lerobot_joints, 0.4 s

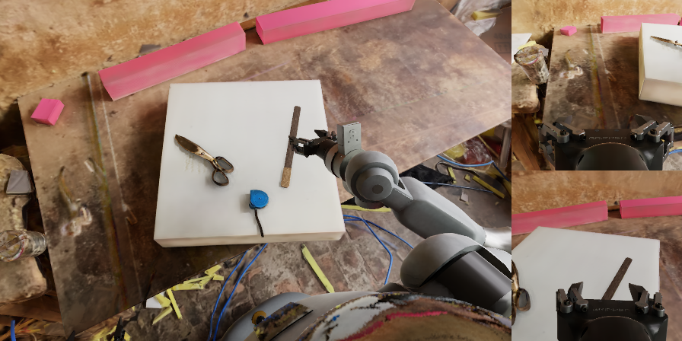R joints -84 43 36 141 90 -39 65, 431 -325 222, 78 -13 -61, -24 -97 -10, 74. L joints 130 -71 -73 -136 -29 30 31, 297 328 150, 78 -25 -58, -28 -96 3, 102. Camera 96 33 946, 38 -24 -89, -53 -85 0
{"right_j1.pos": -84.4, "right_j2.pos": 43.0, "right_j3.pos": 36.0, "right_j4.pos": 141.1, "right_j5.pos": 90.5, "right_j6.pos": -39.1, "right_j7.pos": 65.5, "right_grip.pos": 73, "left_j1.pos": 129.5, "left_j2.pos": -71.2, "left_j3.pos": -73.4, "left_j4.pos": -136.5, "left_j5.pos": -29.0, "left_j6.pos": 30.3, "left_j7.pos": 31.0, "left_grip.pos": 100}

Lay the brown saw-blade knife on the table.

{"right_j1.pos": -44.4, "right_j2.pos": 27.0, "right_j3.pos": -7.1, "right_j4.pos": 135.3, "right_j5.pos": 112.2, "right_j6.pos": -10.3, "right_j7.pos": 87.9, "right_grip.pos": 56, "left_j1.pos": 129.5, "left_j2.pos": -71.2, "left_j3.pos": -73.4, "left_j4.pos": -136.5, "left_j5.pos": -29.0, "left_j6.pos": 30.3, "left_j7.pos": 31.0, "left_grip.pos": 100}
